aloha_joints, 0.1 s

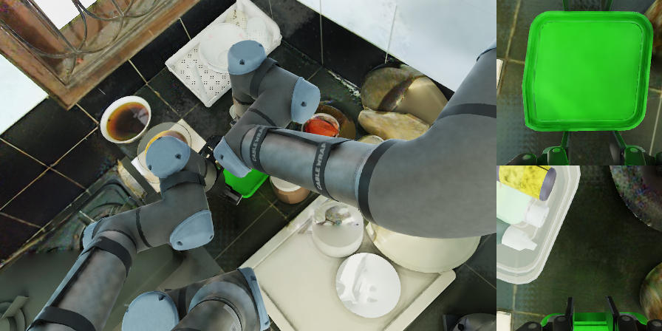R joints -35 -121 -94 -56 102 86, 430 174 56, -17 11 -98, -52 -85 0, 32. L joints -70 -72 -152 -40 83 49, 315 239 56, 14 -9 -99, -51 -86 1, 40. Camera 11 -17 887, 41 22 -89, 8 -97 -21
[-1.226, -1.251, -2.657, -0.705, 1.441, 0.864, 0.45, -0.610, -2.115, -1.633, -0.975, 1.775, 1.510, 0.37]

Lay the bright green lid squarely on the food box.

[-1.265, -1.294, -2.509, -0.806, 1.435, 0.892, 0.45, -0.655, -2.102, -1.550, -1.061, 1.780, 1.534, 0.36]
